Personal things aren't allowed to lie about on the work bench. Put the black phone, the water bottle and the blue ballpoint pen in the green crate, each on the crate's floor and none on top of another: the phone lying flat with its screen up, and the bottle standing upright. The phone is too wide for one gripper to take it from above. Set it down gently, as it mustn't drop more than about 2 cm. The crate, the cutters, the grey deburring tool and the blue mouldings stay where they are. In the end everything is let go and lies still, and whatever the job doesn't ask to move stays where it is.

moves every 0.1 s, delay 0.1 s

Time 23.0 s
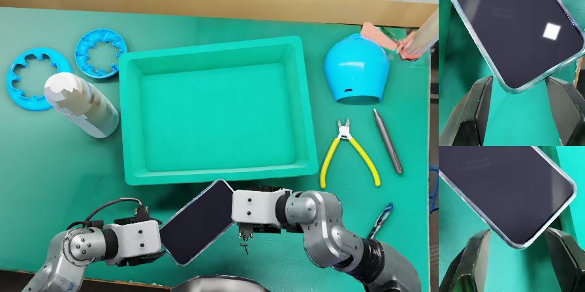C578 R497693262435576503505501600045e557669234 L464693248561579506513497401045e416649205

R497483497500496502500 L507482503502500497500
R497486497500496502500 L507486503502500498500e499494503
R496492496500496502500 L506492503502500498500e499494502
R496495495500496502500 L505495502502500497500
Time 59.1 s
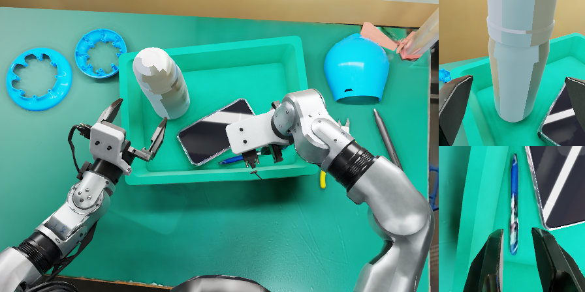C578 R507691290471595489473503596023e548636257 L459675304542521588590500457081e417644228

hold
hold
hold
hold
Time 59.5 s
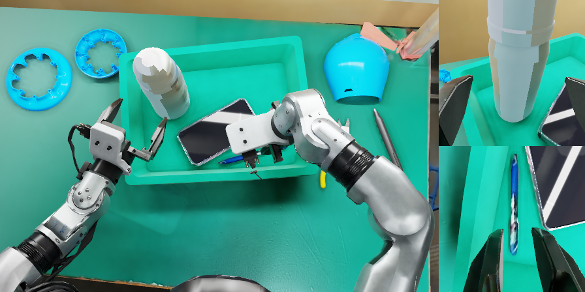C578 R507691290471595489473503596023e548636257 L458675304542521588590500457081e417644228

hold
hold
hold
hold
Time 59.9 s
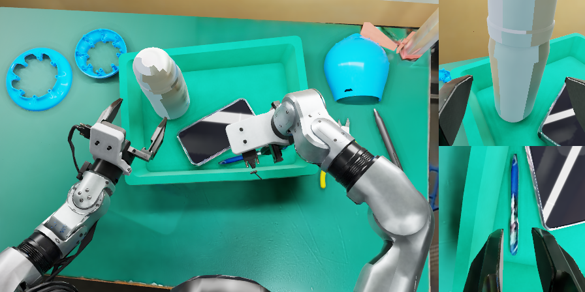C578 R507691290471595489473503596023e548636257 L458675304542521588590500457081e417643228

hold
hold
hold
hold
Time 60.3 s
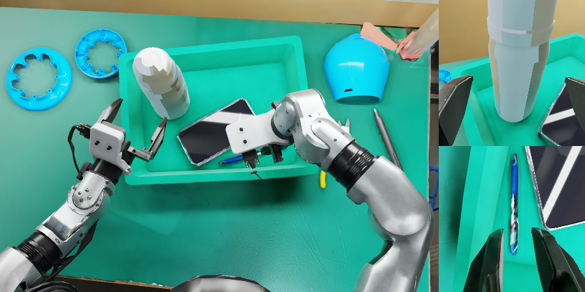C578 R507691290471595489473503596023e548636257 L458675304542521588590500457081e417643228

done
